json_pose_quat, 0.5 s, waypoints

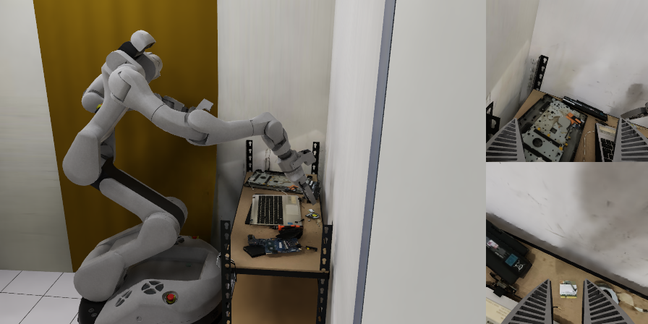R 694 -25 56, 44 23 -87, 44 -90 -2, 39. L 348 263 236, 93 -1 -38, 12 -94 32, 118. Camera 603 -1764 845, -10 93 -34, 99 11 0
{"right": {"position": [0.694, -0.025, 0.056], "rotation": [0.067, -0.942, -0.214, -0.250], "gripper": 0.039}, "left": {"position": [0.348, 0.263, 0.236], "rotation": [0.101, 0.818, 0.139, 0.549], "gripper": 0.118}}

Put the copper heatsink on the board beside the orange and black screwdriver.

{"right": {"position": [0.693, -0.008, 0.058], "rotation": [0.077, -0.935, -0.229, -0.259], "gripper": 0.040}}
